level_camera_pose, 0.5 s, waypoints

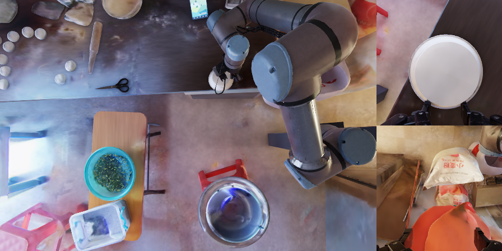R 1057 403 269, -5 88 47, -100 -1 -8, 87. L 82 1063 293, 0 100 0, -48 0 88, 45. Camera 1092, -11 99 4, 99 11 0
R764601317495588547400499492087 L521766323500600500452500588045

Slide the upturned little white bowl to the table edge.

R764601317495588547400499492088 L513766319500600500452500588045
